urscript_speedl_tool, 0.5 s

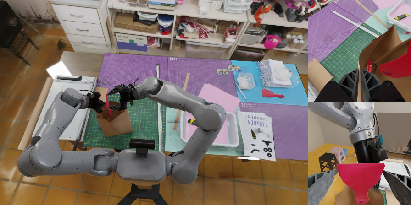R -217 854 463, -93 36 -10, -11 -1 99, 76. L -275 984 506, 45 82 35, 61 0 -79, 4. Camera 1337, 2 88 47, 100 -2 0

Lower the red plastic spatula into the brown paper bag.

speedl(in_tool([-0.014, 0.001, 0.004, 0.00, 0.00, 0.01]), a=5) # right
rq_move(0) # right
speedl(in_tool([0.000, 0.000, 0.000, 0.00, 0.00, 0.00]), a=5) # left
rq_move(255) # left
